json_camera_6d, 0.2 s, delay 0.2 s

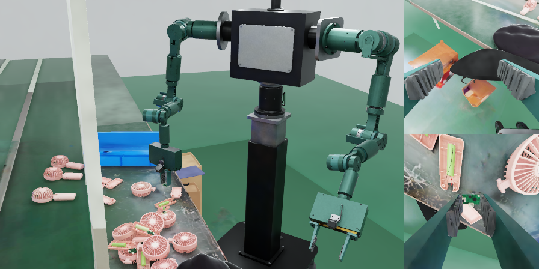R -159 206 1857, 0 94 34, -79 -21 57, 26. L 364 342 1238, -41 84 -36, -84 -19 51, 80. Base. Camera 911, 0 -94 -34
{"right": {"position": [-0.159, 0.206, 1.857], "rotation": [-0.609, 0.272, -0.746, -0.794, -0.211, 0.571], "gripper": 0.026}, "left": {"position": [0.364, 0.342, 1.238], "rotation": [-0.360, -0.510, -0.781, -0.839, -0.189, 0.511], "gripper": 0.080}, "base": [0.000, 0.000, 0.000]}

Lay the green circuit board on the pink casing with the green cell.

{"right": {"position": [-0.136, 0.235, 1.817], "rotation": [-0.779, 0.217, -0.588, -0.627, -0.260, 0.734], "gripper": 0.015}, "left": {"position": [0.364, 0.342, 1.238], "rotation": [-0.361, -0.509, -0.781, -0.839, -0.188, 0.511], "gripper": 0.080}, "base": [0.000, 0.000, 0.000]}
